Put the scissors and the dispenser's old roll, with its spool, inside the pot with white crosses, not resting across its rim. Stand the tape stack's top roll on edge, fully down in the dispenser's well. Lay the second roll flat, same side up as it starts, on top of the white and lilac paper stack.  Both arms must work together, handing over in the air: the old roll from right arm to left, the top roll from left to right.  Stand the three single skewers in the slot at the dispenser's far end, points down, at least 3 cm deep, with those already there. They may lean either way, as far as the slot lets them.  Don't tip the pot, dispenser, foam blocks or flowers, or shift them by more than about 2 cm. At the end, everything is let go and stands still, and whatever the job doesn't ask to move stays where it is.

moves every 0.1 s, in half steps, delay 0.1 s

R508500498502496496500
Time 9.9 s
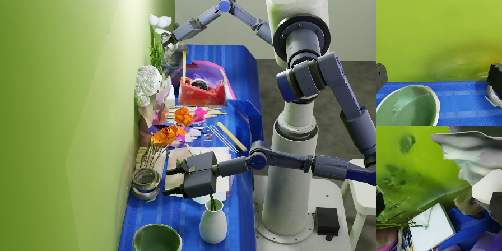C538 R480835806423563506538539584083e612829786 L484829590407536506506501600082e640809584

R514494495506494494500
R527492488511486483485
R541492483514478475485
R553488479520470469476
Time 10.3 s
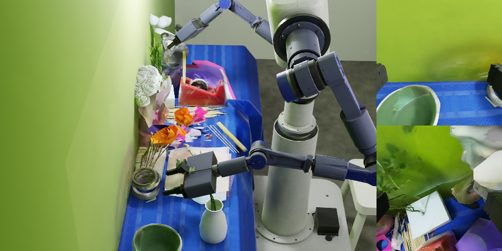C538 R485835803430571502534531589073e609829791 L484829590407536506506501600082e640809584

R563486474524466462482
R563490474522468465475
R561496474520472469481
R562520472516478475485
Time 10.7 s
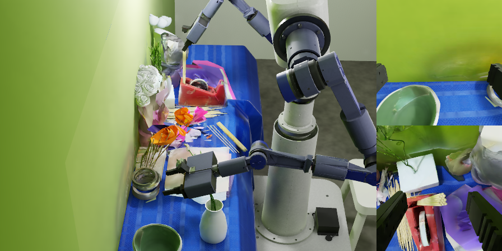C538 R498834798451587500516509598043e600829804 L484829590407536506506501600082e640809584

R562540470513480481492
R564568466505488492495
R560584466
R556580470500498502500e624472498
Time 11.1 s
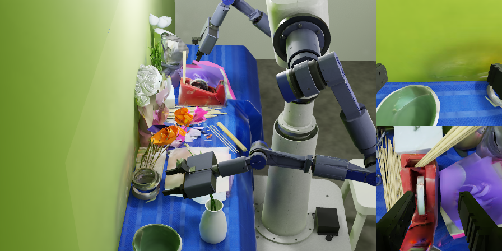C538 R512845791461592501504500600033e609827807 L484829590407536506506501600082e640809584

R549570475e600470504
R531548484
R519526489
R506508496
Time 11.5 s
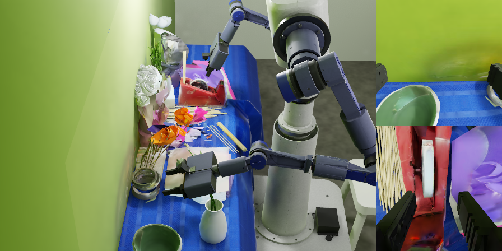C538 R520858787461592501503500600032e628822807 L484829590407536506506501600082e640809584

hold
R496498500
R496496500
R496496500
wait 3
R492508497
R482518493
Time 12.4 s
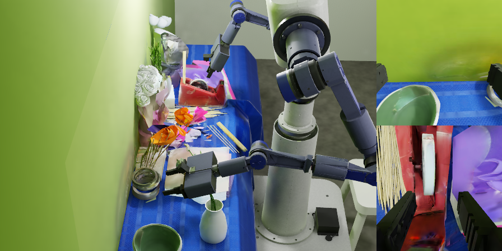C538 R521859786460592501503500600032e629822806 L484829590407536506506501600082e640809584

R469530490
R461540488
R471534492
R484526497
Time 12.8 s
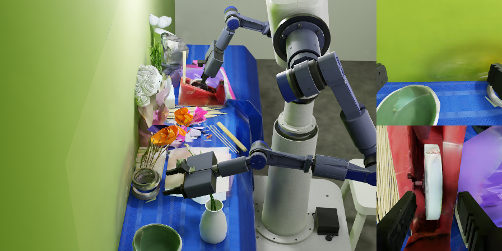C538 R515866785460592501503500600032e625823804 L484829590407536506506501600082e640809584

R494514498500498500493
R498504498500498500493
R500500500500500500486
R500500500500500500486
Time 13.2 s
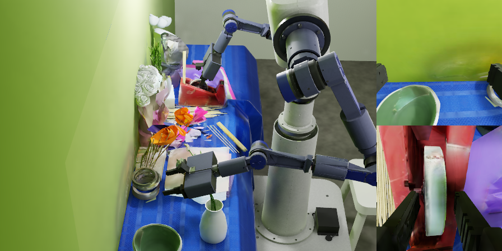C538 R513868784460592501503500600024e624824803 L484829590407536506506501600082e640809584

R500500500500500500488
R500500500500500500490
R500498500500500500491
R500500500500500500491
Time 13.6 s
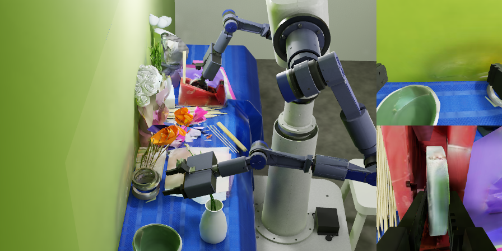C538 R513868784460592501502500600014e624824803 L484829590407536506506501600082e640809584

R500500500500500500495
R500500500500500500495
R500500500500500500495
hold
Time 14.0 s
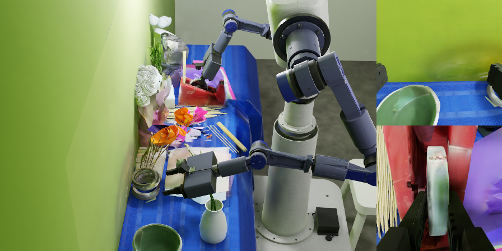C538 R513868784460592501502500600014e624824803 L484829590407536506506501600082e640809584

hold
hold
R500488500 L504496508500506500500
R500476500 L509492515500512498500
R500458500 L518484531498522496491
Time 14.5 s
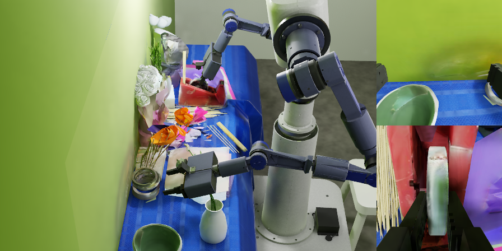C538 R513867784460592500502500600013e623824803 L485829592407536508509500600082e640808580

R500446500 L525476545498530496491
R506420496500500494490 L534472556496540494485
R511398491499500486490 L538468564496546494488
R508416465500482492490 L542466569496550494483
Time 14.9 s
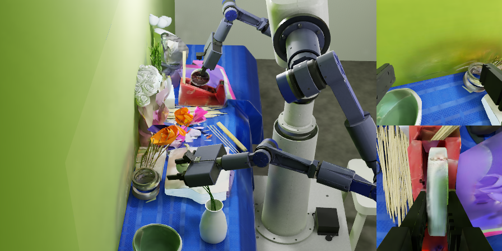C538 R514856784463593501502500600012e617826803 L489824600412539526529501596069e638802559

R504442440498466498490 L545464571496552494487
R507464417496452502490 L545466573496552494483
R504472406496442506490e460496533 L543470573494550494487
R506476403496440506490e454496533 L539476578494548494487
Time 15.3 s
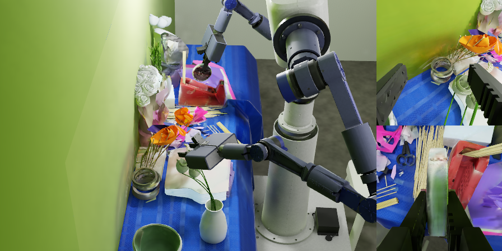C538 R516841770467594489474502597012e602828804 L500816618432545558566501576047e619785522

R506476403498438506490 L537482582494546496491
R506476401497440508490 L535492586494540498495
R506476403495442508490 L532500590494536498500
R510476399489444509490 L530502594494536498500
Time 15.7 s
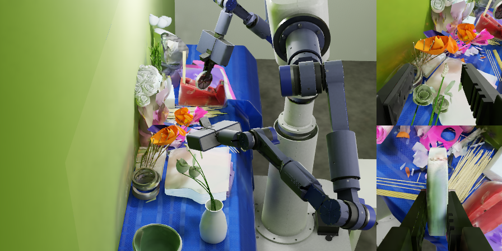C538 R518837749470592473434501575012e592828807 L509814636456549575586500551037e591778510

R511476395481446511490 L528504594494536500500
R517478393471450512490e491496513 L530504598496536500500
R519478391465452512490e503496516 L532506598496534500500
R521480392465454512490 L530506594496532500500
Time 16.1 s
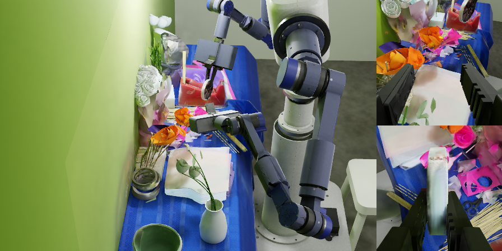C538 R520831726478582447410504543012e588827807 L517816656478553582597501526037e568789518

R523478392463456512490 L530506590496532498500
R520480405467460510490 L525504581496528498500
R517482417470466508490 L520504569496524500500
R510486441478476505490 L515504549498518500500
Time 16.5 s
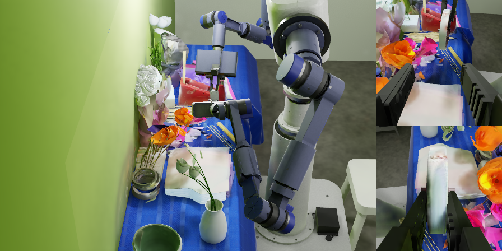C538 R525828706493565424401502511012e588827807 L523818674496556583600500505037e550798531

R508490465488486503490 L510502531498510500500
R503494484494494502490 L505500514
R502498494 L502498506
hold
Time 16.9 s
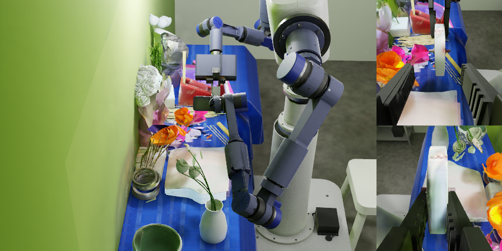C538 R526826699498558419400500502012e587827805 L525818680502557582600500498037e543800538

hold
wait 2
L501510510
L501518520
L504528536500502500493
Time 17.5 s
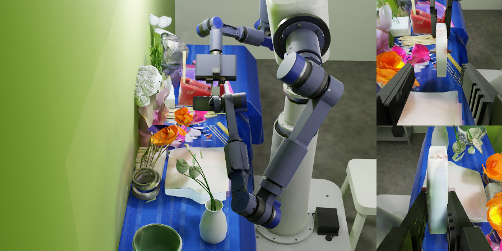C538 R526826699498558418400500502012e587827805 L524819681501558582600501498037e543801540

L505538546500502500493
L504532540502500500494
L504524530
L503512516500500498486
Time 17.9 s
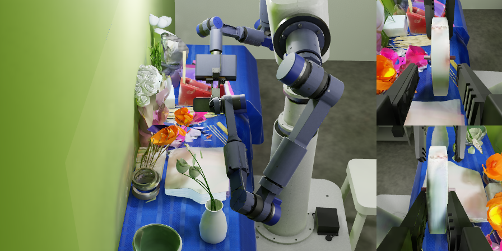C538 R526826699498558418400500502012e587827805 L525826689502557582600501498030e543806546

L502502504500500500486
L500500500500500500487
L500500500500500500489
L500500500500500500491
